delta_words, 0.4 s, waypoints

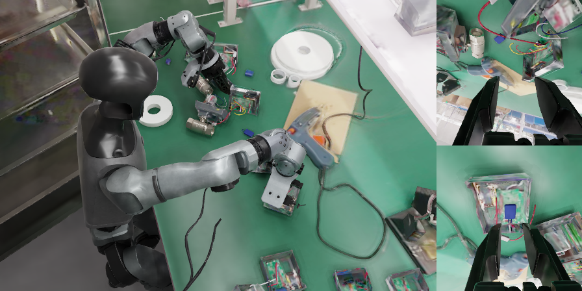R 152 904 526, 1 99 17, -89 -7 45, 23. L 18 835 792, 48 87 -13, -16 24 96, 40. Camera 972, 0 82 58, 100 0 0

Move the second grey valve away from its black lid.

R left 15 up 31 away 6 tipaway 16 cw 19 tipleft 16 close 1 L left 31 down 16 near 20 tipaway 19 cw 15 tipleft 13
